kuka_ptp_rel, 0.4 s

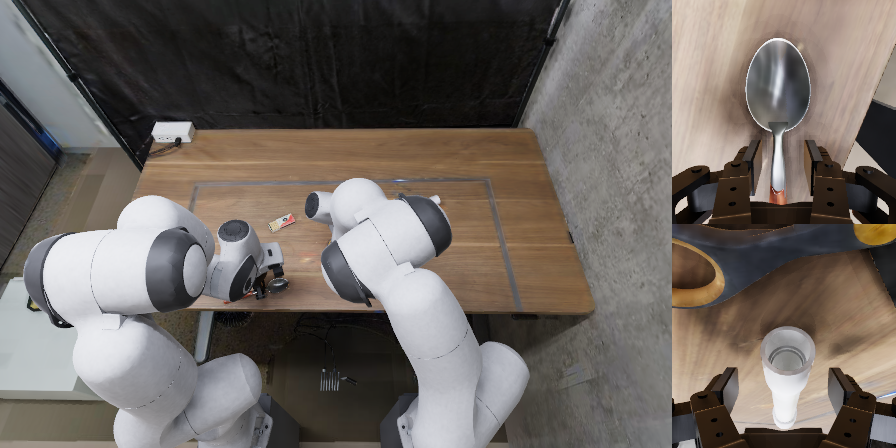R joints 44 39 -24 -115 -51 139 -91, 588 -155 34, 30 -65 -69, 91 42 0, 62. L joints 25 7 -26 -163 14 169 13, 352 218 31, -1 -1 -100, -95 -30 1, 30. Camera -97 -27 1106, 53 2 -85, 1 -100 -2

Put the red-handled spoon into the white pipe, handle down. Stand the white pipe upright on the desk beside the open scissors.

R: PTP_REL {A1 -0.30, A2 1.17, A3 0.05, A4 0.53, A5 -0.24, A6 0.63, A7 0.47}
R: GRIP(22.2)
L: PTP_REL {A1 -2.32, A2 1.70, A3 3.29, A4 0.69, A5 3.67, A6 0.90, A7 -2.64}
L: GRIP(0.0)
